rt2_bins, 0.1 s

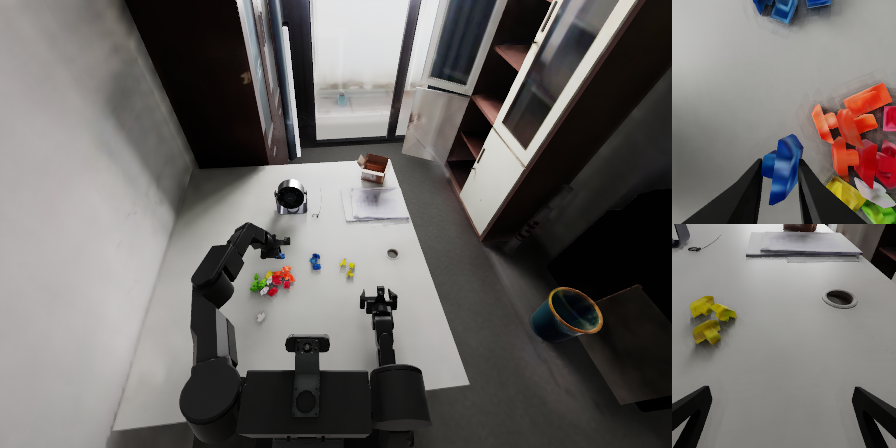R 437 -235 61, 93 0 -36, 1 -100 2, 99. L 608 186 81, 12 -35 -93, -99 -5 -11, 25. Camera -98 -53 1158, 63 -1 -77, -1 -100 1

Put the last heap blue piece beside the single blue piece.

0 128 128 128 128 128 128 1 126 116 127 125 130 133 204
